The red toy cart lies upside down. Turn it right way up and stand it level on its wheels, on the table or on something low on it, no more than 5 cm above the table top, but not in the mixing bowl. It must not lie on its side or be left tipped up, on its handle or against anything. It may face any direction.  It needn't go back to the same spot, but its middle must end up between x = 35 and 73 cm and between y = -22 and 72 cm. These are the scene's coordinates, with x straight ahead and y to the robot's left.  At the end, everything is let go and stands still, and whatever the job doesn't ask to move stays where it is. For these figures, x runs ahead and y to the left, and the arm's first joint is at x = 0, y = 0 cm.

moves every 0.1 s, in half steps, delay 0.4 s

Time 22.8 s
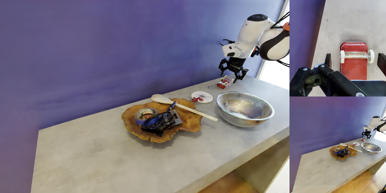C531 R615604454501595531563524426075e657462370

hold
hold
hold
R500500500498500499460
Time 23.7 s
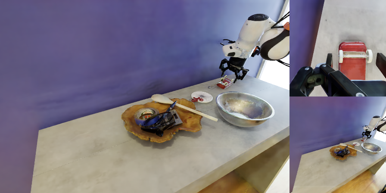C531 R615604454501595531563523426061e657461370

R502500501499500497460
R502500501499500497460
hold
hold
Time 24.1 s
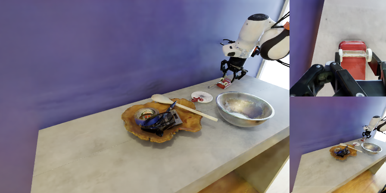C531 R615604454501595531563523426049e657461370

hold
hold
R496500502
R496500502
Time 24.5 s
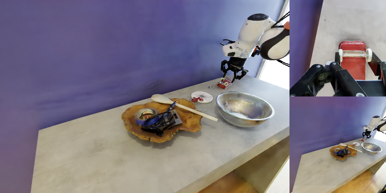C531 R615604453502595530563523426049e657461370

R496500502
hold
hold
hold
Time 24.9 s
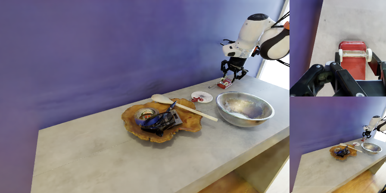C531 R615604454502595530563522426049e657461370

hold
hold
R504488498
R504472493
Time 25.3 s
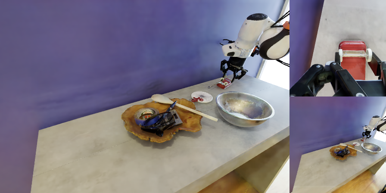C531 R615604454502595530563522426049e657461370

R507444488504500498490
R511422478506502494490
R513402468511504486490
R515390460518508478490
R519384458523510474490
R520384456527512472490
R522418464520510482490
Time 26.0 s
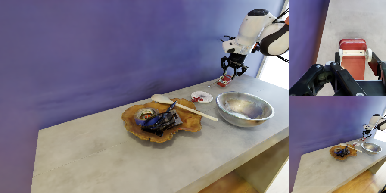C531 R615596454504594533564523426049e657456365

R520452475512506491490
R523480486507504497490
R523496493505504499490
R519500495
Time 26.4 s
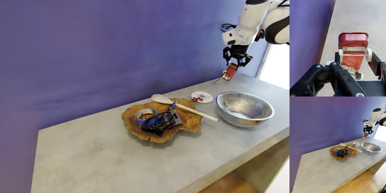C531 R615580450518589542564521426049e655448355

R512500496
R508498495
R502496497
R498494499
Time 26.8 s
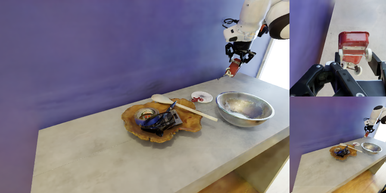C531 R617578448520588543564521426049e655445351

R497496501
hold
hold
hold
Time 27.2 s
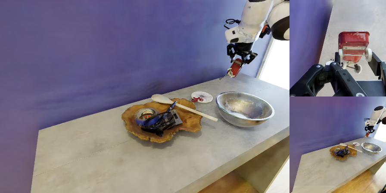C531 R618578448521587544563522426049e655444351

hold
hold
hold
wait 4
R541502506493504496490
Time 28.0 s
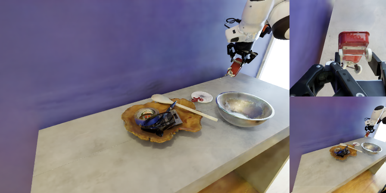C531 R618578448521587544563523426049e656444351

R583502513489510491490
R620502519484518488490
R640500520478522486490
R642498517476526485490
R639494515475526487490
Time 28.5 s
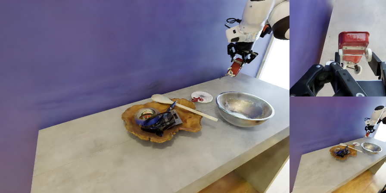C531 R621578449522587544562522425049e657444351

R633494516479528480490
R632494518483528473490
R610504511492526467490
R587518507499524467490
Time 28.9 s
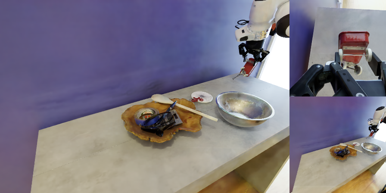C531 R640579452531589534554513417049e660444353

R519528493504518467490
R458532481509512466490
R416528477509508466490
R401522474511504467490
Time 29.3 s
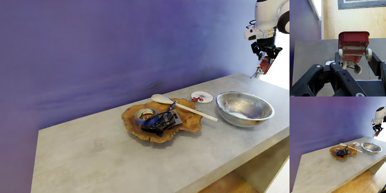C531 R662578454548585524541502409049e661445355

R403520478510504469490
R411522481510504469490
R419526483509504470490
R421530484509504470490
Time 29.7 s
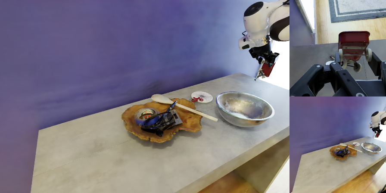C531 R654582449561576525538501407049e653450357

R422538483509504470490
R422542483509504470490
R426550483509504470490
R429558482508506472490
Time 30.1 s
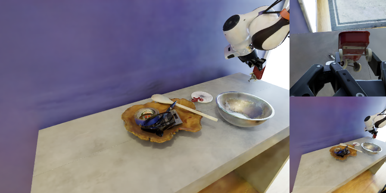C531 R641584444570566529538501407049e642456356

R436564482508506472490
R443570482507508474490
R453572481505508480490
R462572481501508487490
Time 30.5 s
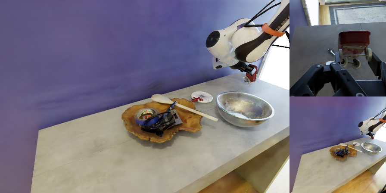C531 R630590441577555533539501408049e631467357

R473564483500510493490
R480556483499510495490
R487544483498512496490
R489538479495512497490
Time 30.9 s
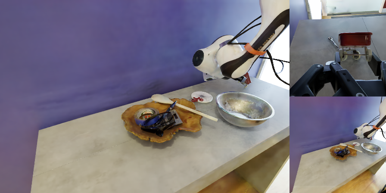C531 R622598440581545536540501408049e623479357

R493532477495512497490
R494526475495512497490
R497520475495512497490
R498516473494512499490
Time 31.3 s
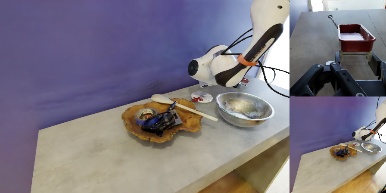C531 R620605441582544537541502409049e620486358

R498512473494510499490
R500512474494510499490
R500510474494510499490
R500510474494510499490
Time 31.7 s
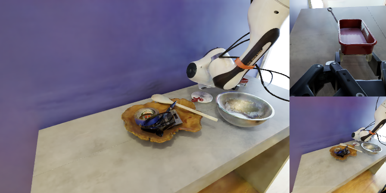C531 R619607441582544537540502408049e620489358

R499510478495510497490
R501508487497506498490
R503506495
R504504500
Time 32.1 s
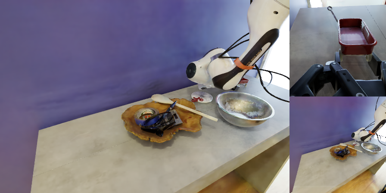C531 R619607439583544535538502408049e619489358

R503500502
hold
hold
hold
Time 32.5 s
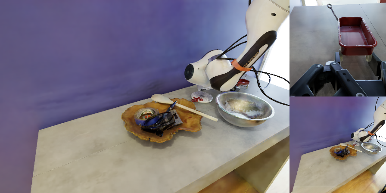C531 R618608437584543533536501407049e619491359

hold
hold
hold
hold
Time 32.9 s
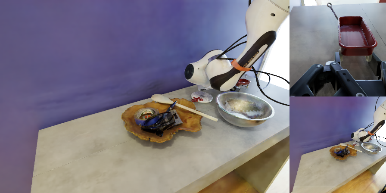C531 R619608438584543532536500407049e619491359

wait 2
R500498500500500500526
R500498500500500500526
R500498500500500500526
R500498500500500500518
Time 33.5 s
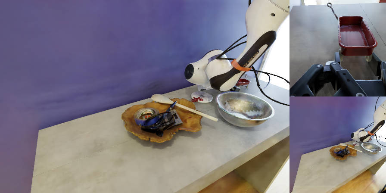C531 R619608437584543532536500407049e619491359

R500498500500500500508
hold
hold
hold
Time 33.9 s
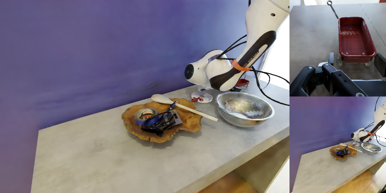C531 R619608437584543532536500407071e619491359

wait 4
R491484495500500500513
R482470491500500500513
R471438487500500500510
R465412484
R467392485
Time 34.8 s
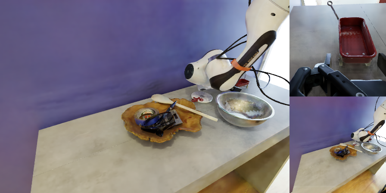C531 R619608438584543532536500407076e619490359

R475384483
R489418484
R499456486
R508488486
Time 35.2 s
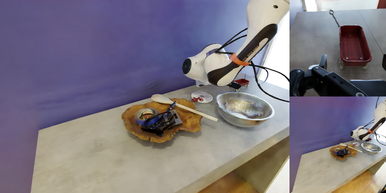C531 R614597437584543532535500407087e620485357

R510504487
R508508491
R504506493
R499504497
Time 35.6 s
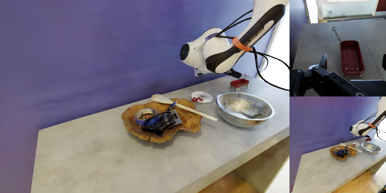C531 R611586436584544532535500406087e621478355

hold
hold
hold
hold
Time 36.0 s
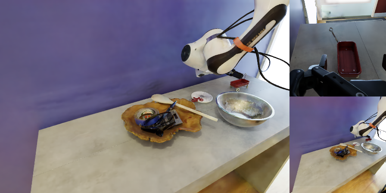C531 R613587435585543531535499406087e621478355

R500500504
R501500503
hold
hold
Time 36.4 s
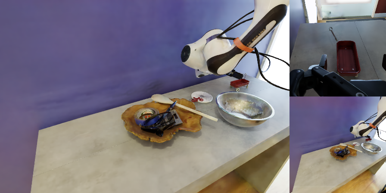C531 R612587435584543532536499407087e621478354

hold
hold
hold
hold
hold
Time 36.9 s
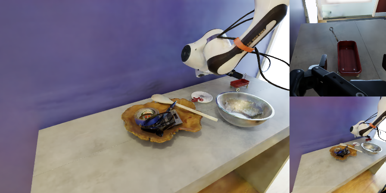C531 R612587435584543532536500407087e621478354

hold
hold
hold
hold
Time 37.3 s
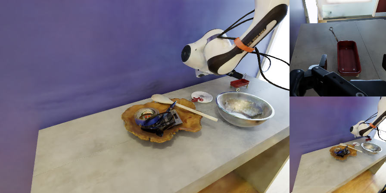C531 R612587435584543532536500407087e621478354

hold
hold
hold
hold
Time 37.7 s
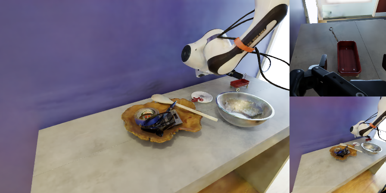C531 R612587435584543532536500407087e621478354

hold
hold
hold
hold
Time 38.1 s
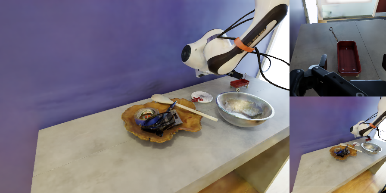C531 R612587435584543532536500407087e621478354

done
